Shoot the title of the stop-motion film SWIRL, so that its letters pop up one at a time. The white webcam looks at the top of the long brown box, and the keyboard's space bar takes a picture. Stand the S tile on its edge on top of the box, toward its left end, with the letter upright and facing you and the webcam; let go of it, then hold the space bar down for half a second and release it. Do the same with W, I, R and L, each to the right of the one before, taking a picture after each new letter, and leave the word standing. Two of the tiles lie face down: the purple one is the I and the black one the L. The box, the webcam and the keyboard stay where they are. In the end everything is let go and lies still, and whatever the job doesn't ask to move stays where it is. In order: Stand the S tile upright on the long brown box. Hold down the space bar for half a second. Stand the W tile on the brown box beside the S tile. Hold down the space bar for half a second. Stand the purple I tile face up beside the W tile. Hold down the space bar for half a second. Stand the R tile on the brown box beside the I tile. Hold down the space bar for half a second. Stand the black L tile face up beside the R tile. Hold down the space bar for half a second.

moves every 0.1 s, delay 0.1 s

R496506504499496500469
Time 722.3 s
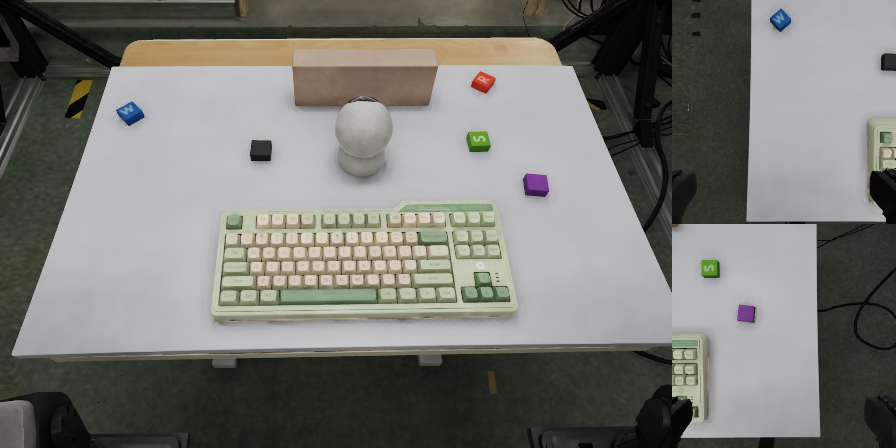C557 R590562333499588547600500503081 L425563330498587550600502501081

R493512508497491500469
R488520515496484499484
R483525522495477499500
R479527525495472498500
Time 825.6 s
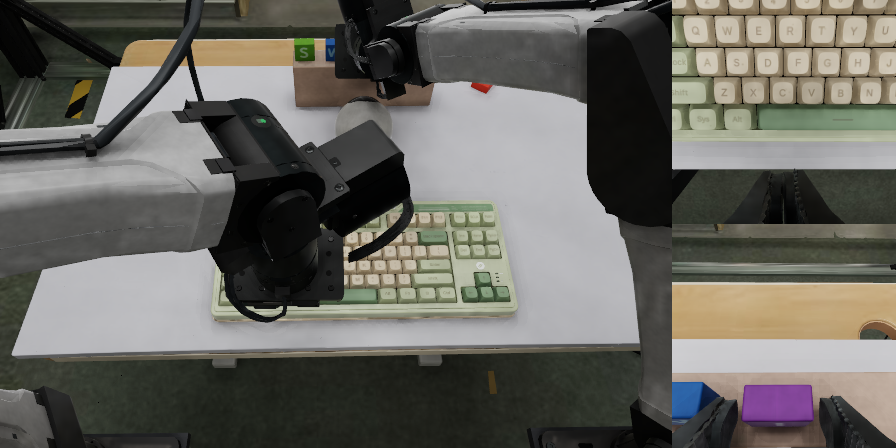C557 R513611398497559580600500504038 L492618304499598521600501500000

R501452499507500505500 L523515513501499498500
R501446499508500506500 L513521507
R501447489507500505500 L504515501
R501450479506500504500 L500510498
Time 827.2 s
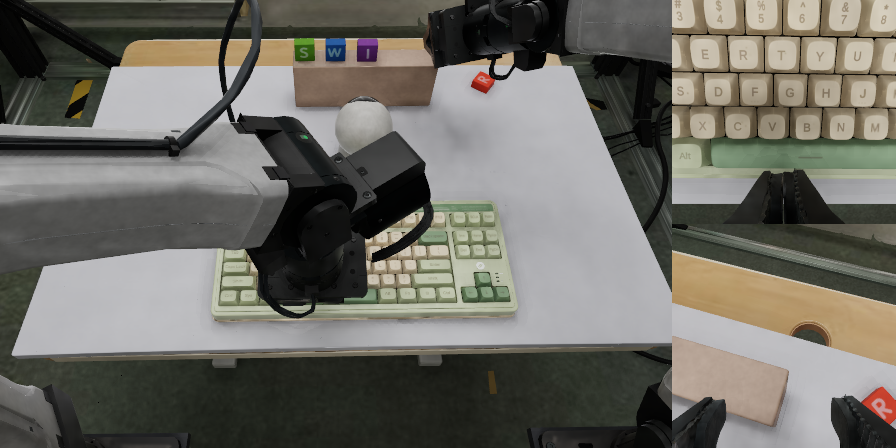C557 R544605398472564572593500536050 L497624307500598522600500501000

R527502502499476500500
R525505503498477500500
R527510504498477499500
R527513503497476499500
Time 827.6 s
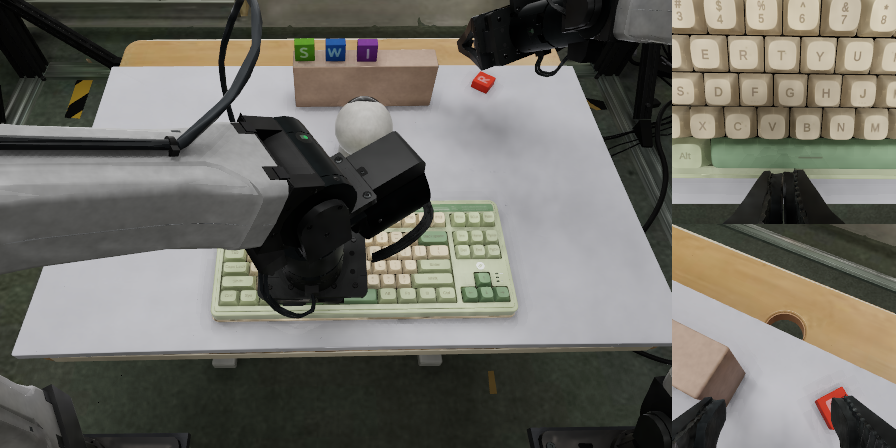C557 R556608400462566564585499552050 L497624307500598522600500501000

R524511501498477500500
R521512500498478500500
R516512497497479500500
R511510498498481500500
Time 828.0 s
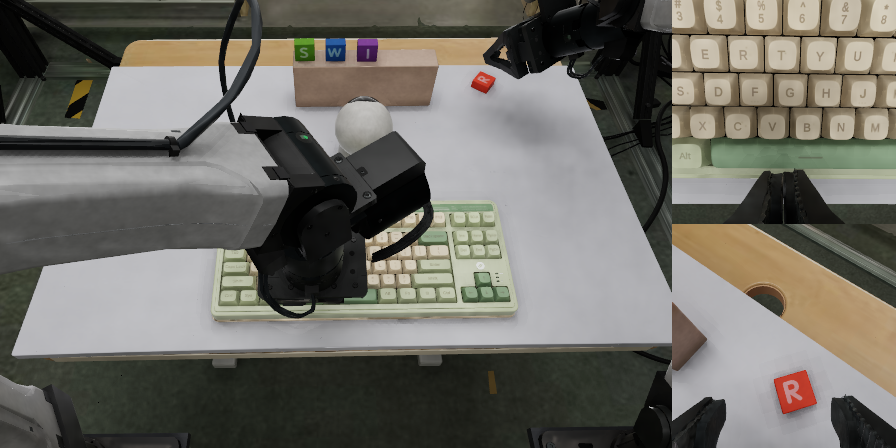C557 R566615403453569555575498566050 L497624307500598522600500501000

R509508496498483501500
R505503494498487502500
R503502495498489502500
R501501496498490502500
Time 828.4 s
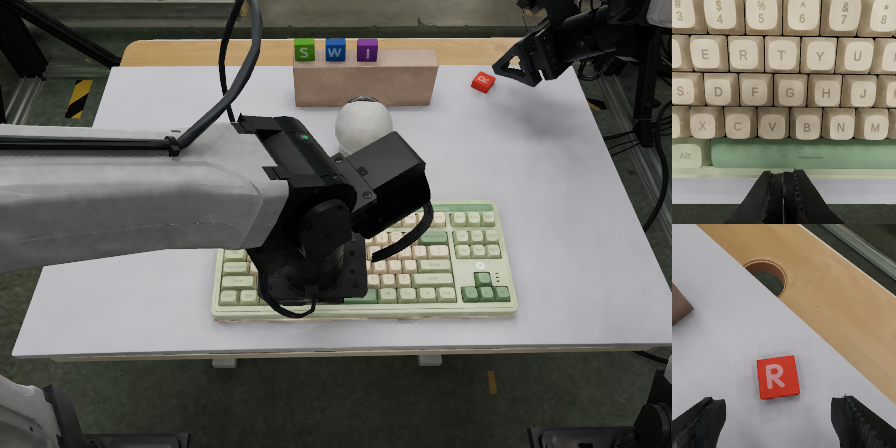C557 R569619404449571548567498574050 L497624307500598522600500501000

R500501497498491503500
R501503497498492503500
R501503496497493503500
R501502497498493503500
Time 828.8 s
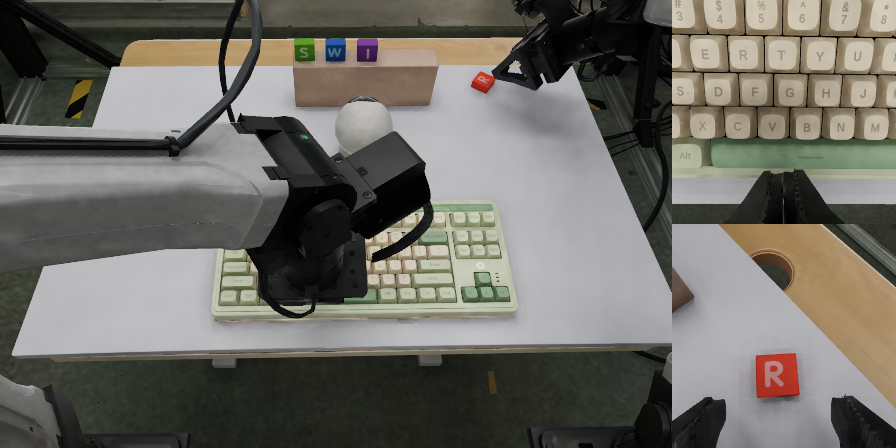C557 R569622405446572544562498579050 L497624307500598522600500501000

R501500497498493503500
R501497496498495503500
R501495495498496504500
R501493495498498504500
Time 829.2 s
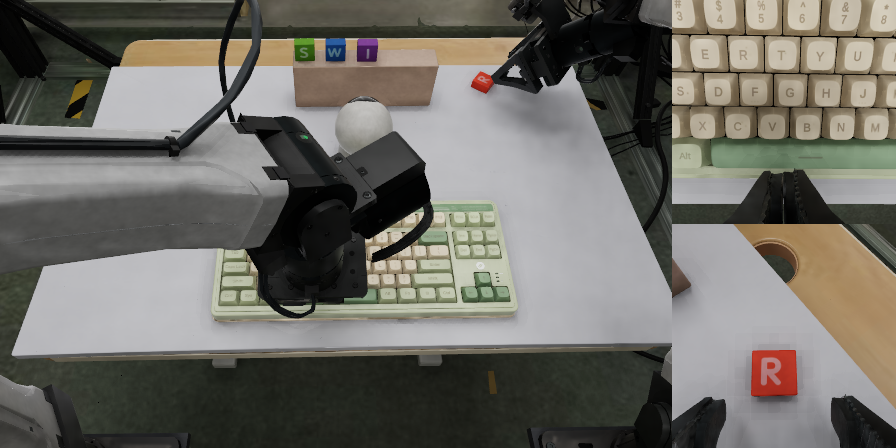C557 R569624405445573541558498581050 L497624307500598522600500501000

R500493496499498504500
R500493497499498504500
R501493497499499504500
R501494497499499504500
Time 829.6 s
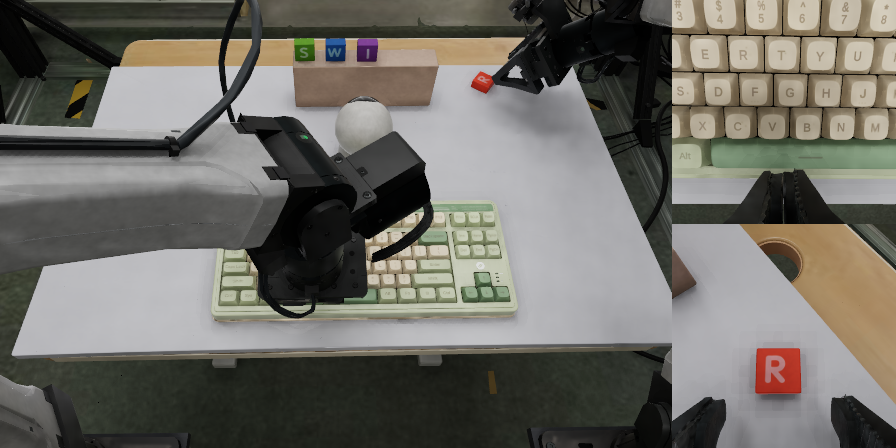C557 R569623405444572541558499582050 L497624307500598522600500501000

R500496498
R499498498
R498499500
hold
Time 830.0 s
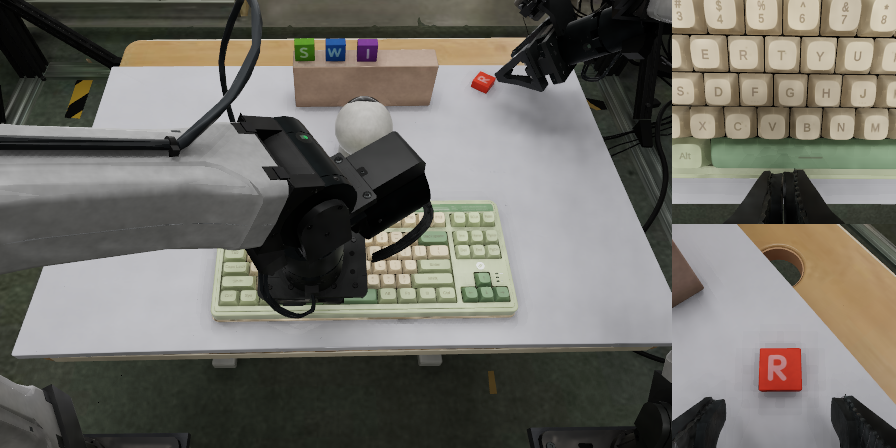C557 R570622404442571540557501582050 L497624307500598522600500501000

hold
hold
R495511504 L500507500500501501500
R491522508 L500514501
R489528511 L500518501
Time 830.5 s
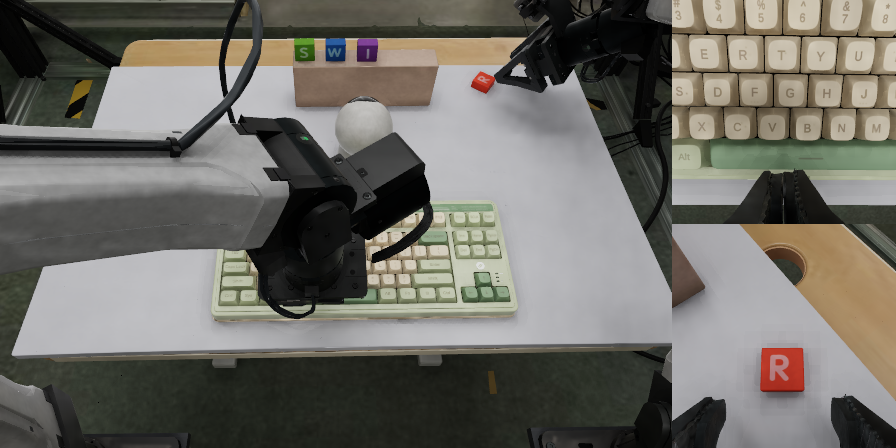C557 R570624404442571539557502582050 L497626307500598521600500501000

R487527512 L501518502
R487518512 L503512502
R490509512503501498500 L504509503
R495502511504502498500 L502507502
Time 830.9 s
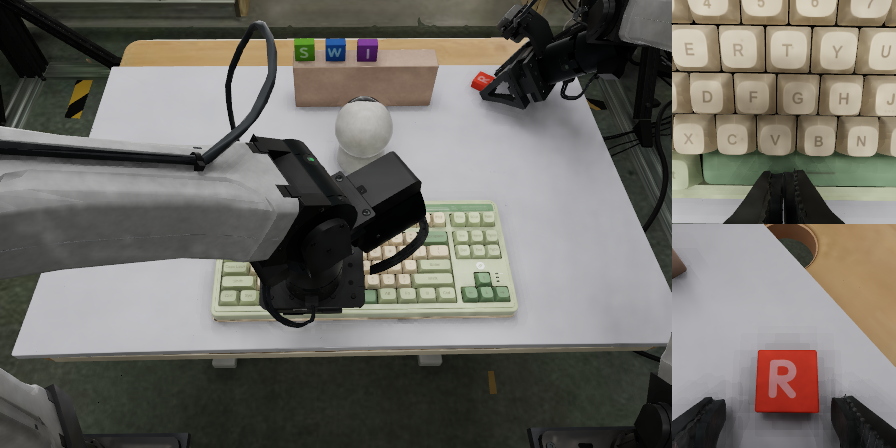C557 R566633406440571537556504583050 L496630307499598521600501501000

R499498509504502498500 L502507502
R500499507503503498500 L502507502
R500500505501503498500 L502507502
R500500503501502498500 L500494500
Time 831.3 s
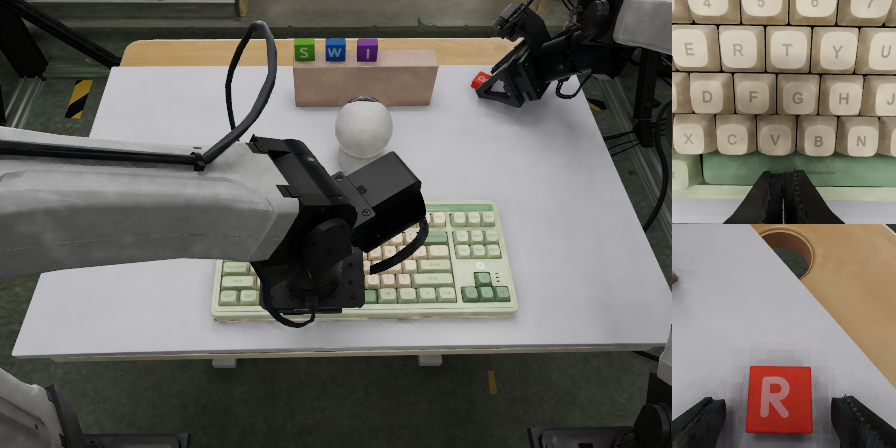C557 R566633407441570539556501583050 L496630307499598521600501501000

R500501502 L498481499
L491472495
L487465493
L485463492
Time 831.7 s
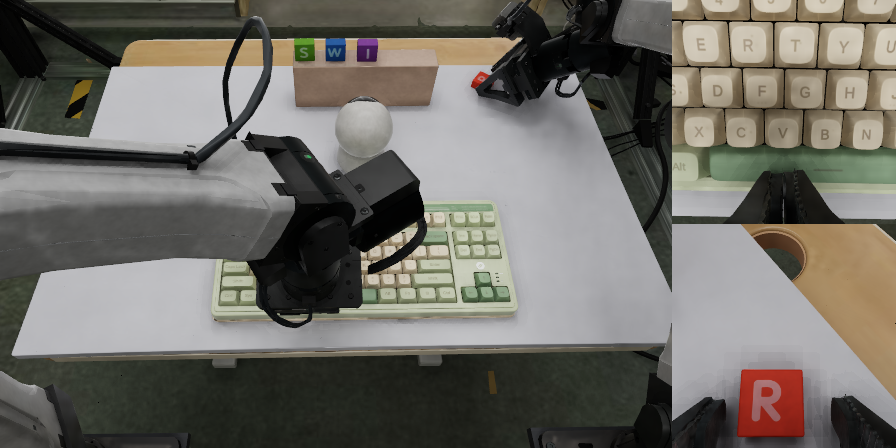C557 R566633408442571541557500582050 L494627306499598521600501501000

L489471494
L489478494
L489482494
R500497500 L490482494
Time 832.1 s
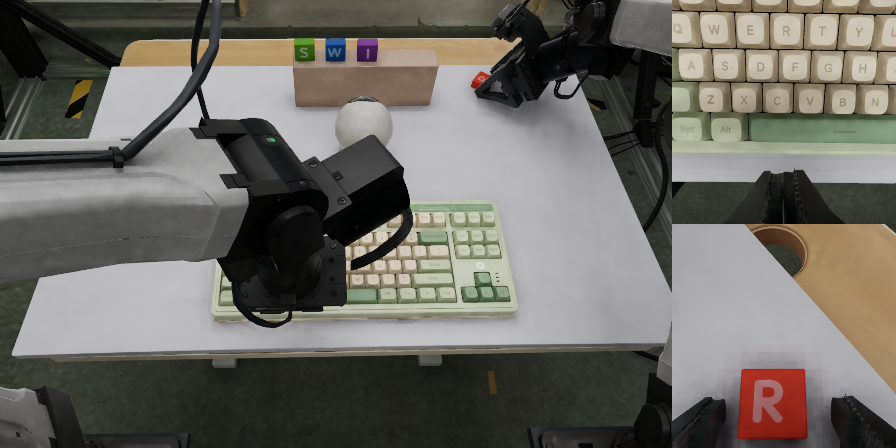C557 R566634408443571540557500582050 L491621304499598521600501501000

R500497500 L490483495
R500497500 L490486494
R500497500 L490488494
R500497500 L489489494
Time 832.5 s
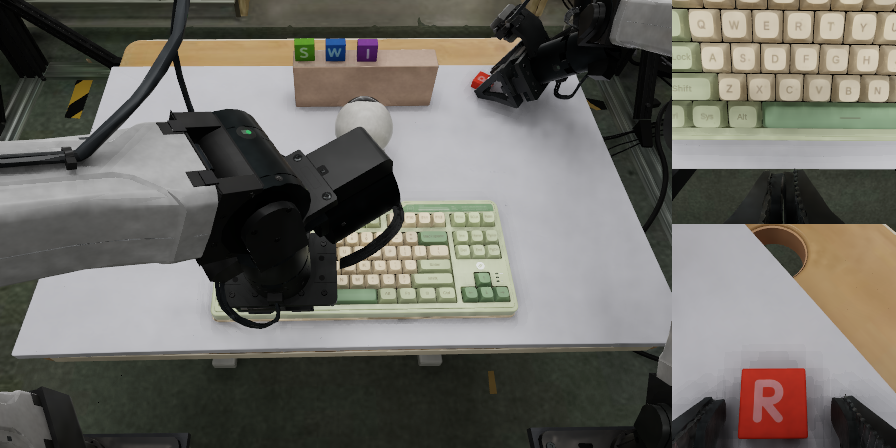C557 R566634408443571540557500582050 L489618303500598522600500501000

R500497500 L489490494
R500497500 L491491495
R500498500 L493493496
R500498500 L495494498
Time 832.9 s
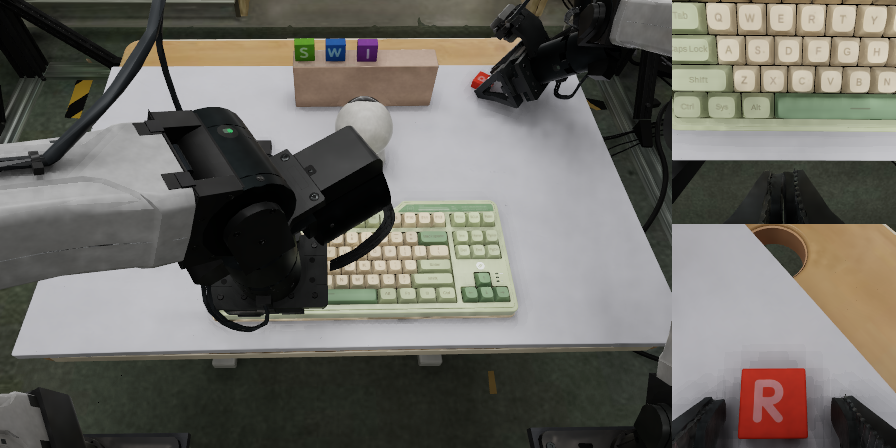C557 R566634408443571540557500582050 L487617301500598521600500501000

R500498500 L496494498
R500498500 L496494498
R500498500 L496494499
R500498500 L497495499
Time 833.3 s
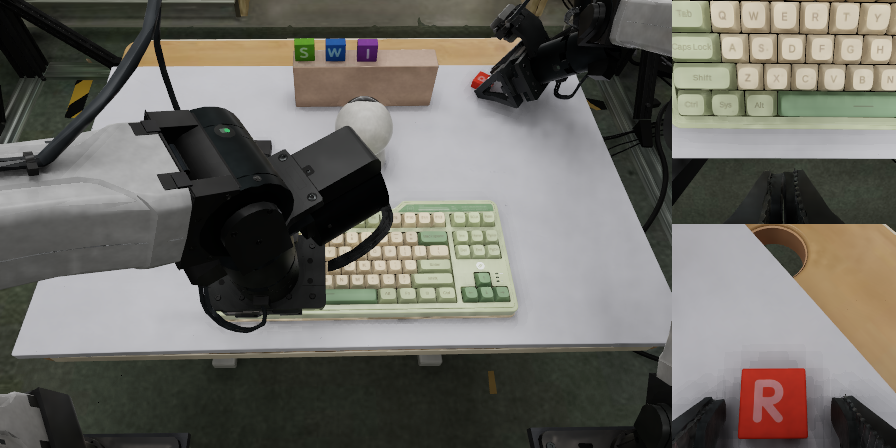C557 R566634408443571540557500582050 L487616301500598522600500501000

R500498500 L498497500
hold
hold
R500498500
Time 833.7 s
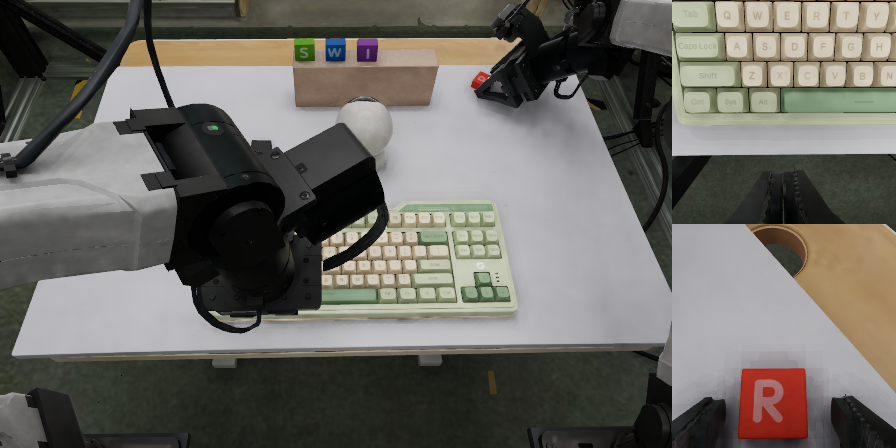C557 R566634408443571540557500582050 L486615301500598522600500500000

hold
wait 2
R500498500500500500471
R500498500500500500471
R500499500500500500485
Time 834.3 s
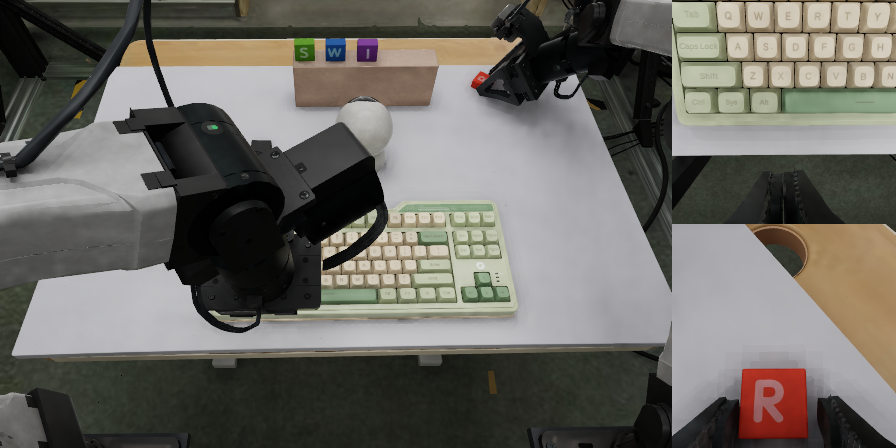C557 R566634408443571540557500582030 L486615301500598522600500500000

R500499500500500500492
R500499501500500500492
R500499501500500500492
R500488501
R500477501
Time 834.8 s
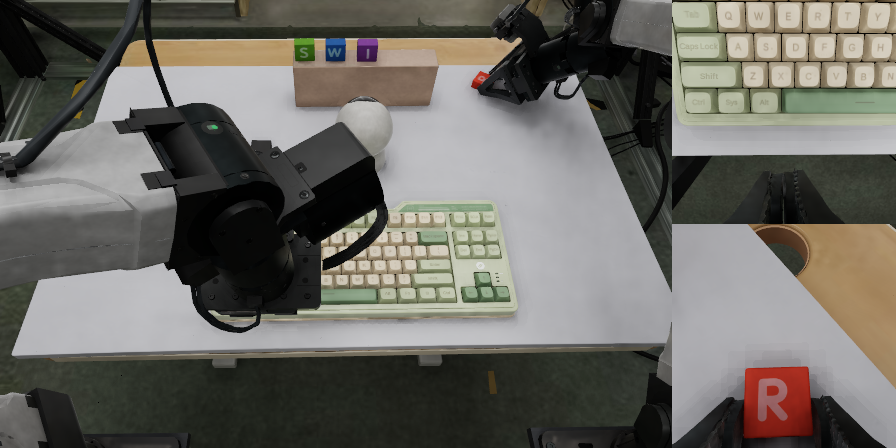C557 R566634407442572539557501582030 L486615301500598522600500500000

R504472489500494501490
R508469478501488502490
R512475466501483503490
R517483459501482503490
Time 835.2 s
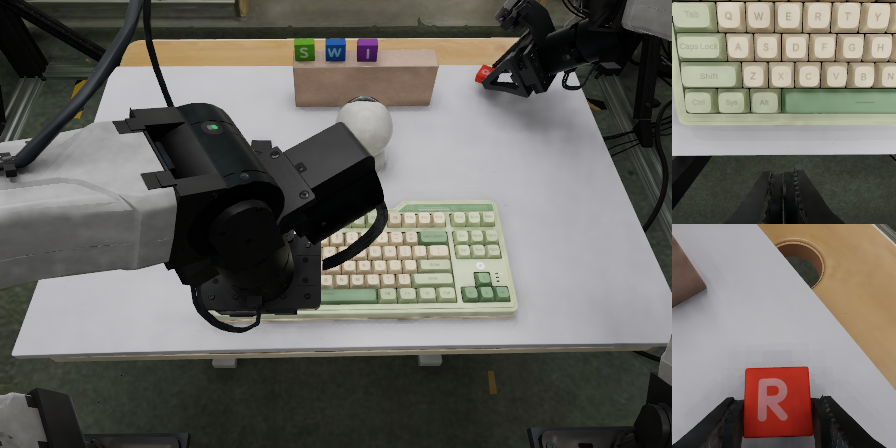C557 R566626403439571534550501586029 L486615301500598522600500500000

R519490455501481503490
R512497462500485503490
R512501461499486503490
R515503459499487502490
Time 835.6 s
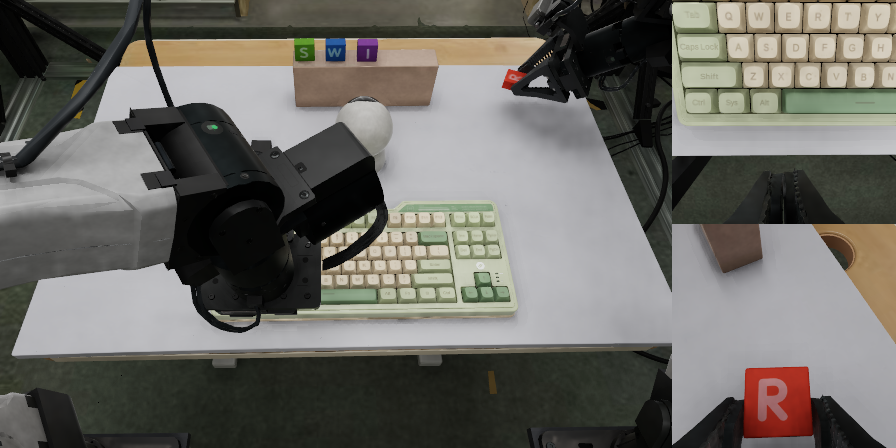C557 R573622393434570528538499592029 L486615301500598522600500500000

R518502458499488502490
R524501457499489501490
R525502458500489501490
R521504460500490501490
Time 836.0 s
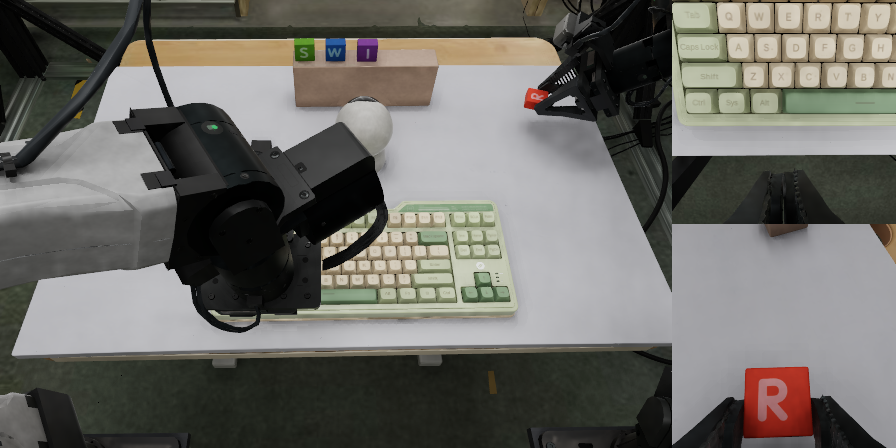C557 R581622382433571522529498596029 L486615301500598522600500500000

R519508463499491501490
R517510468499493500490
R515511473499494500490
R513511476499495500490
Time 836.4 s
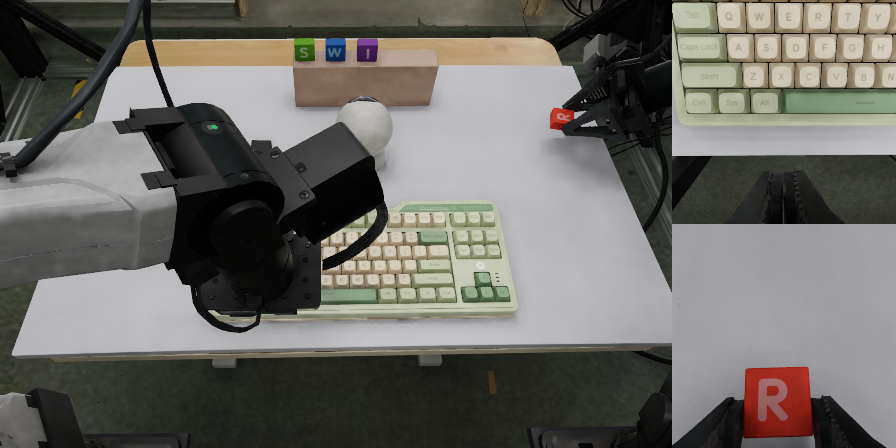C557 R588623374432571519523496597029 L486615301500598522600500500000

R509509481498496500490
R506511483497498500490
R504512485495499500490
R503513486495500501490
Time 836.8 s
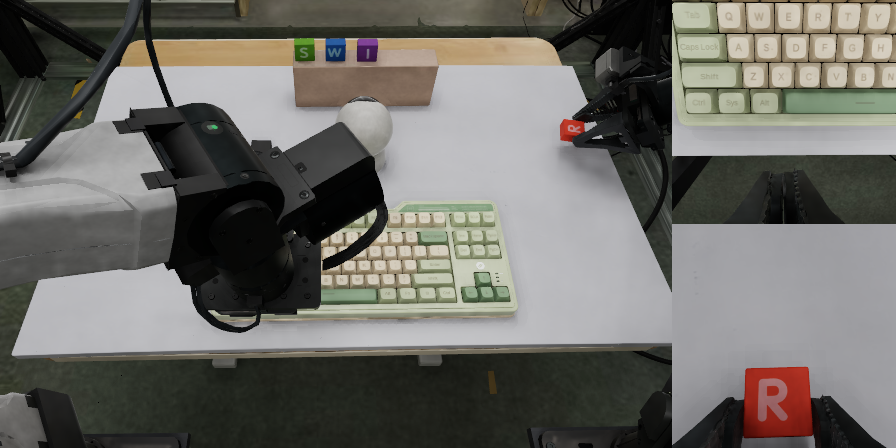C557 R590625371432571518521495598029 L486615301500598522600500500000

R505513489495501500490
R505515489495502501490
R505515489495502501490
R505514490495502501490
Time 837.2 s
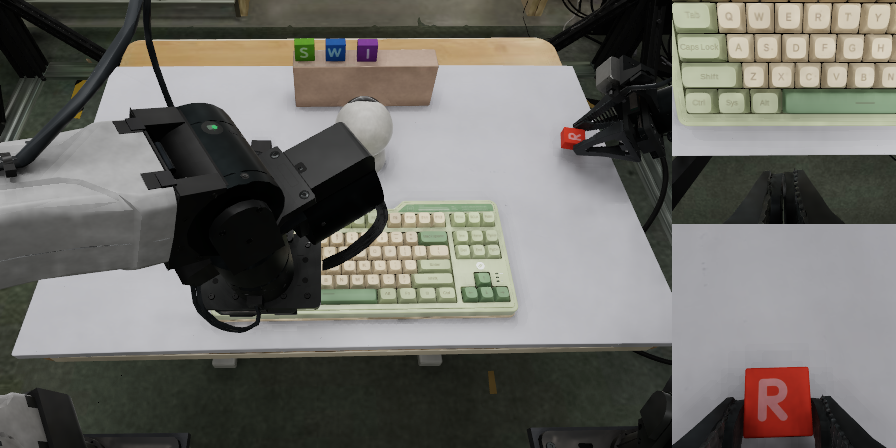C557 R591627369432571518522496597029 L486615301500598522600500500000

R504511492495501500490
R503509493496501500490
R502509493496500500490
R501509493496500501490
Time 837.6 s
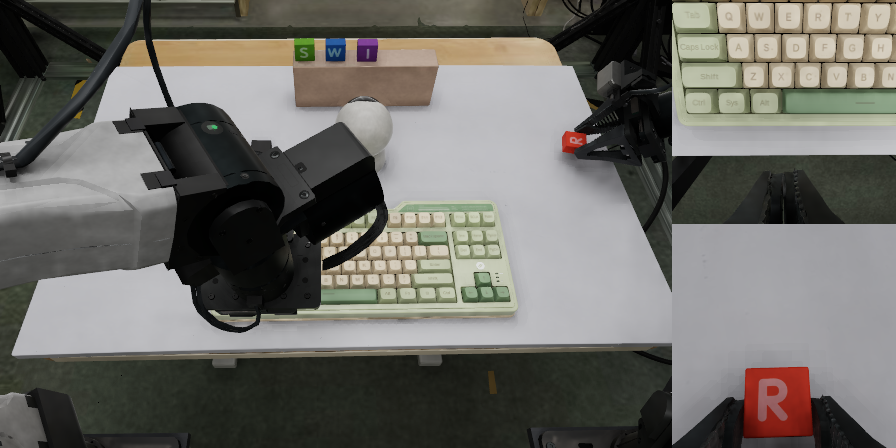C557 R592628369432571518523496597029 L486615301500598522600500500000

R501509493496500501490
R501509493496500501490
R501508493496500501490
R500508494496500501490
R499507494496500501490
R498507495496500501490
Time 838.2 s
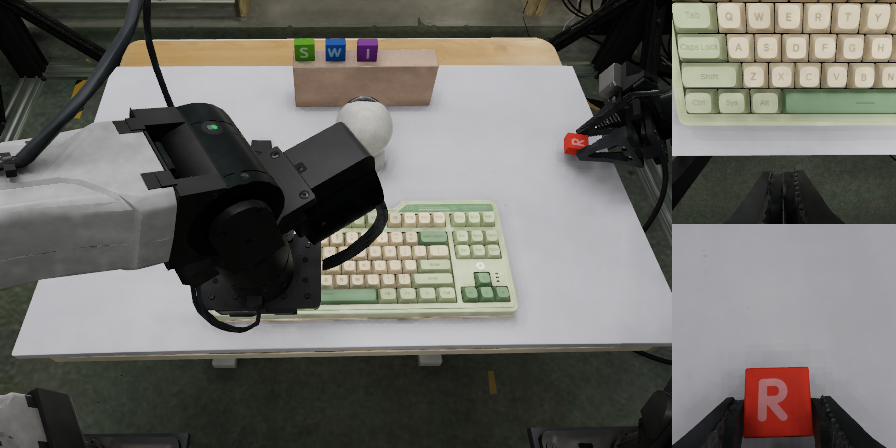C557 R592628368432571518523497597029 L486615301500598522600500500000

R498506496497500501490
R499505498
R499503499
hold
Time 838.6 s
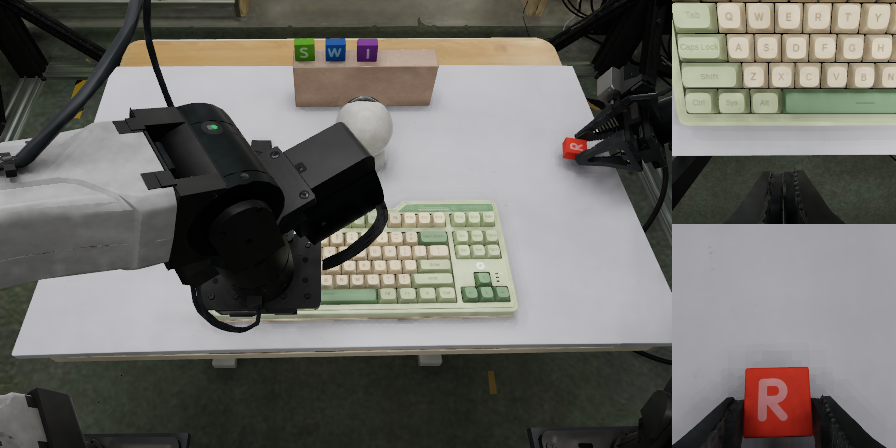C557 R592630367432571516523500597029 L486615301500598522600500500000

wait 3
R500505501500501500490
R501510501500503500490
R501512501
R502512504
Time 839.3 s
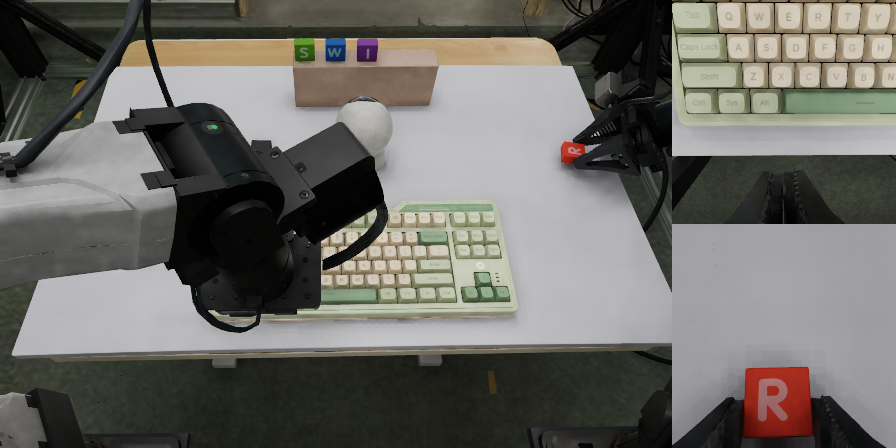C557 R591632366431571515523502597029 L486615301500598522600500500000

R503507507502502499490
R503504506
R502502505
R502501504
